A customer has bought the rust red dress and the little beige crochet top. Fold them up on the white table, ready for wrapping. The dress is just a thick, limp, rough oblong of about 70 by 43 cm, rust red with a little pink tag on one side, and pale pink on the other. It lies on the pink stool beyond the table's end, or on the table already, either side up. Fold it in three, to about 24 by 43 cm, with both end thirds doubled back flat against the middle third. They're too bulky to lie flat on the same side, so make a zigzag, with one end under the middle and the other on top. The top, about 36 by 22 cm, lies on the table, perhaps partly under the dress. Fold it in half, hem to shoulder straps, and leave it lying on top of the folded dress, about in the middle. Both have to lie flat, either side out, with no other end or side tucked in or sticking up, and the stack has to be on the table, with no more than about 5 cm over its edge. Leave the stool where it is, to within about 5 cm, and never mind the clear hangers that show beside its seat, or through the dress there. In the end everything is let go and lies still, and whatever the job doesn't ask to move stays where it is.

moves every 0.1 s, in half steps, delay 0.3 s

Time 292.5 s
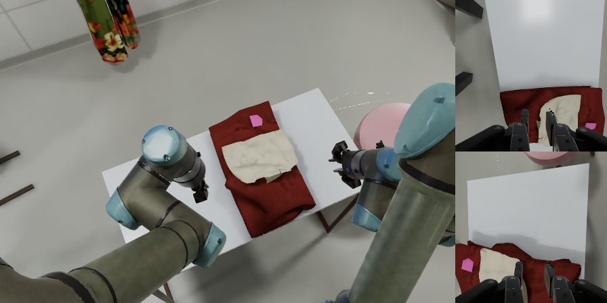C565 R580777368484591539536542416030 L484741341516598515471490595024

done
